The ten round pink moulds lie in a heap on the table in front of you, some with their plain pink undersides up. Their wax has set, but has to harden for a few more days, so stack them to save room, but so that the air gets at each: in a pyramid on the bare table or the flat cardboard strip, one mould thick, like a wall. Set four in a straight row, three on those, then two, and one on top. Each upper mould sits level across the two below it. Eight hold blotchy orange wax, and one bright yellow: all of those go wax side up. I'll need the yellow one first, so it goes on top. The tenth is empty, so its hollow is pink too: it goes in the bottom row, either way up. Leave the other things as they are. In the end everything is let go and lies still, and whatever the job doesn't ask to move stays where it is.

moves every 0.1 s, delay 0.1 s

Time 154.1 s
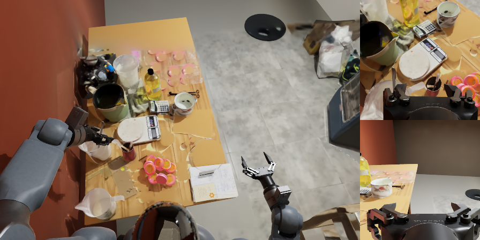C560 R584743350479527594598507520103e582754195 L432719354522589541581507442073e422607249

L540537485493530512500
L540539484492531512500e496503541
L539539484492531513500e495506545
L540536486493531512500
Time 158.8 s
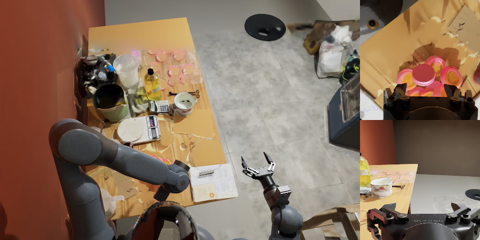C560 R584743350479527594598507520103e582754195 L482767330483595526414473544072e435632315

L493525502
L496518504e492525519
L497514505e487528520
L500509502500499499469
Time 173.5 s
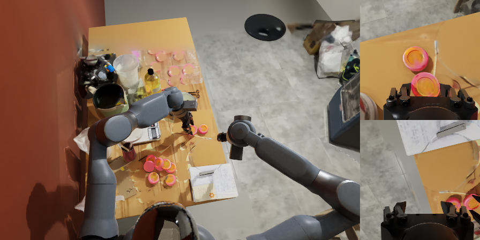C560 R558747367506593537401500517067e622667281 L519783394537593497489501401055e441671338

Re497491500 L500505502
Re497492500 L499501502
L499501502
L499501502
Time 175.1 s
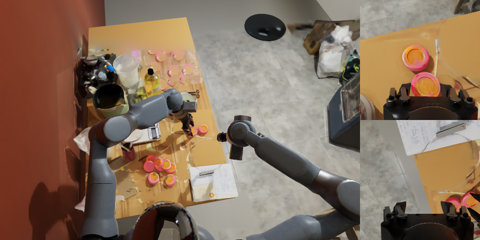C560 R557748367506593537401500517067e621665281 L519784394537593498489502401066e439673338

L491477501e485491498
L485475486503497500500e466478493
L483480468505494500500
L479489442506493502500
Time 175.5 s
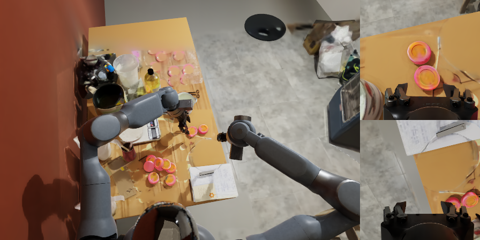C560 R557748367506593537401500517067e621665281 L512776392536593506496508400069e429666334

L478495430508491503500
L476497422509492503500e465463474
L477496421509493503500e478461474
L470495426509491504500
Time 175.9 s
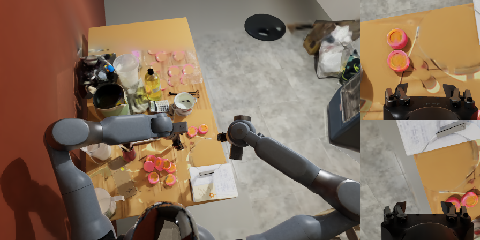C560 R557748367506593537401500517067e621665281 L503773368530591527513524404069e413654325

L468497427509490504500
L461489438506501507500e493460469
L453481450503512510500e494443454
L447471479502516512500
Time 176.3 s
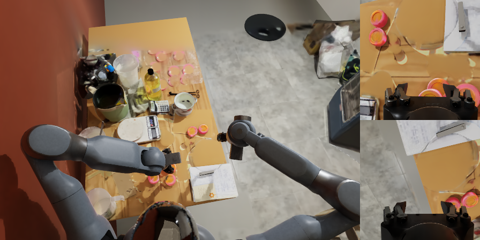C560 R557748367506593537401500517067e621665281 L487768345521590538512536407069e406641312

L447472487498519512500
L460477498499513509500e493464450
L472485498499508506500e513464460
L484492499500505504500
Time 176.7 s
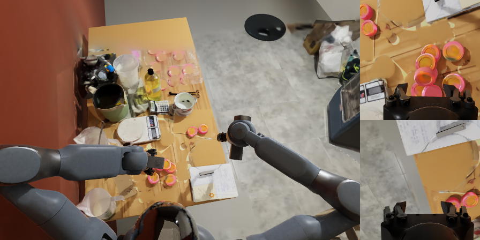C560 R557748367506593537401500517067e621665281 L470759342516594531486533407069e401628295

L494497499
L500500497
L500500497
L500500497
L500500497
L500500498
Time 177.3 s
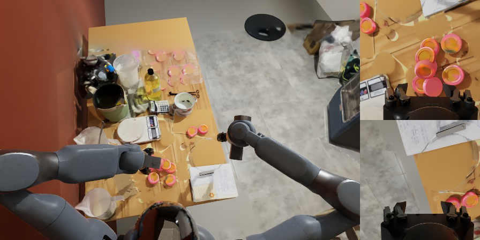C560 R557748367506593537401500517067e621665281 L468759342515594531485533407069e403624292

hold
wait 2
L505508501
L510515503499500500500
L513524505e541496523
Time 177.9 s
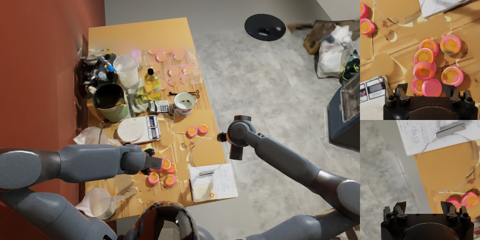C560 R557748367506593537401500517067e621665281 L470762342515594530485532407069e407625295

L515528509500499501500e550496526
L506527510
L504523509
L502517507
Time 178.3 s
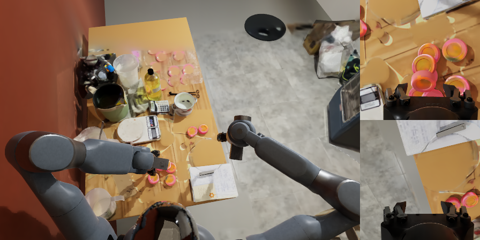C560 R557748367506593537401500517067e621665281 L474772345514594530485532406069e419626304

L502514506e513505511
L501508505500500500472e511501505
L499503503500500500472
L499500502500500500481
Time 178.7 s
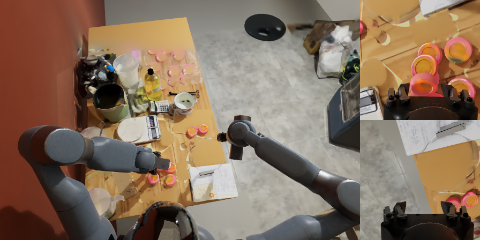C560 R557748367506593537401500517067e621665281 L475776346514594530485532406053e422628308

L500500501500500500489
L500500502500500500489
L500500502500500500489
hold
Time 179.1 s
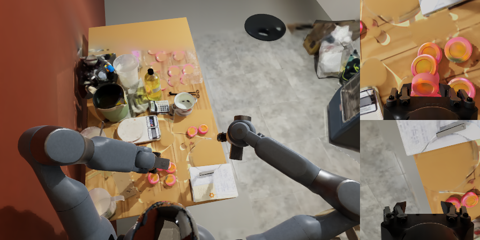C560 R557748367506593537401500517067e621665281 L475776346514594530485532406053e422627308

hold
hold
L500489500
L500479500
L501473502504509502490
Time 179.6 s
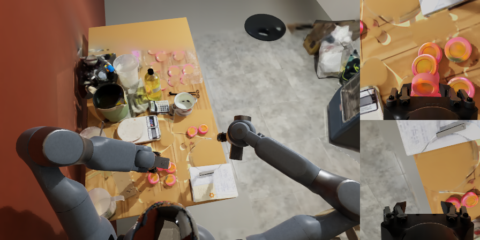C560 R557748367506593537401500517067e621665281 L475772346514595529485531406053e422625305

L501474500506519504490
L504480505508526506490
L507485511510530507490
L511495519509531508490
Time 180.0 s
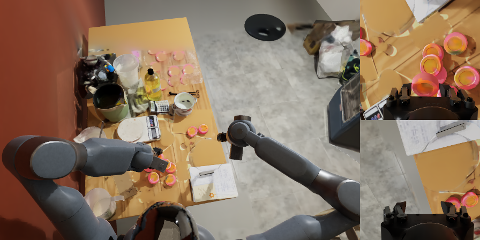C560 R557748367506593537401500517067e621665281 L476763350518592535449539423053e423620299

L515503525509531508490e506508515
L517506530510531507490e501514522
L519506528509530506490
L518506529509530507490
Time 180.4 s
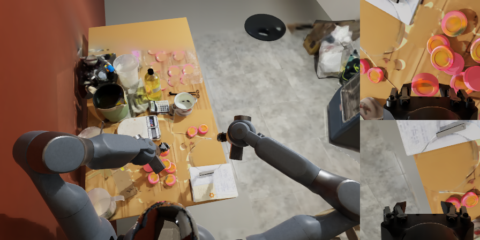C560 R557748367506593537401500517067e621665281 L483765362525590537416539462053e426623303

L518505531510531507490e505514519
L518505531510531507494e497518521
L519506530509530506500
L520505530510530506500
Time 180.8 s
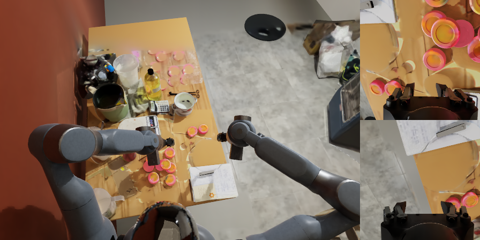C560 R557748367506593537401500517067e621665281 L491767375533588535405531511042e430627310

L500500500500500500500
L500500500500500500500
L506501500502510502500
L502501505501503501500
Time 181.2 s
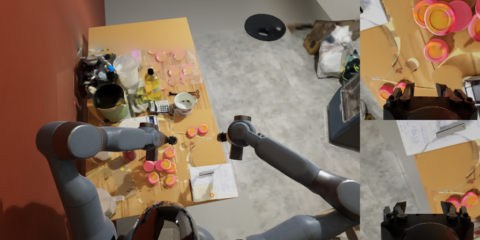C560 R557748367506593537401500517067e621665281 L493767378534587534407527523042e432628312

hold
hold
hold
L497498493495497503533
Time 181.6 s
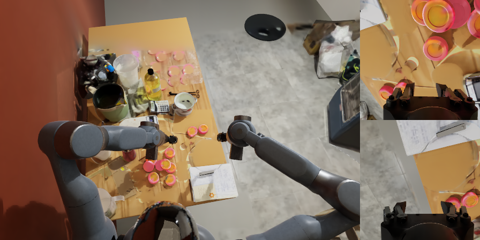C560 R557748367506593537401500517067e621665281 L493767378534587535407527523042e432628312

L493496486489495505533
L490489477482491509524e490498497
L484487470475488513507e493502501
L488485470474488511500
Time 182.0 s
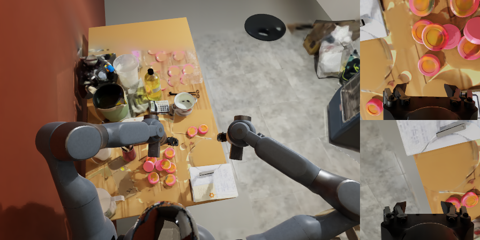C560 R557748367506593537401500517067e621665281 L487766366518598510402518503075e433628311

L486486473475487512500
L489490481482491510500e506510511
L493493490489494507500e492514514
L499497494493496502500
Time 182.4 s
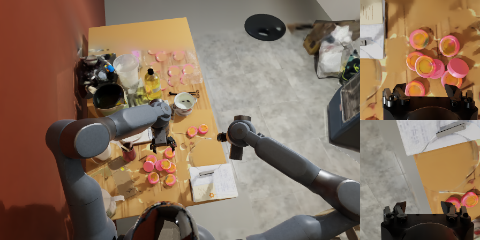C560 R557748367506593537401500517067e621665281 L481762356504598483401502485075e436630313

hold
hold
hold
hold
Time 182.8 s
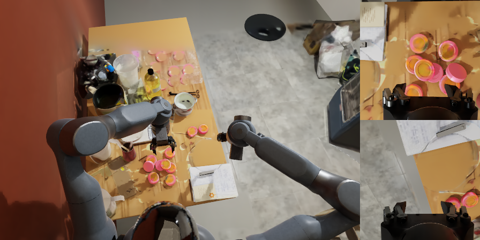C560 R557748367506593537401500517067e621665281 L482761356505598481401502485075e434633316

L500502505498495499500
L500504511497491499500
L499508523495483498500e483526521
L500510531493477497500e477536526
L500512534492475496500
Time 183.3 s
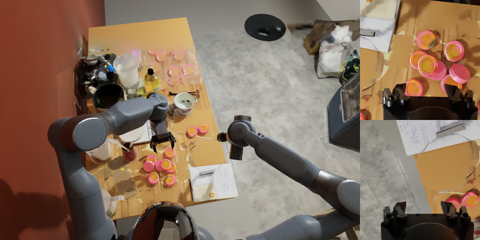C560 R557748367506593537401500517067e621665281 L481764362513596475407502462075e431640321

L502510534492476496500
L499508528495482498500e488529515
L498506521497487499500e487524511
L503502509498494499500
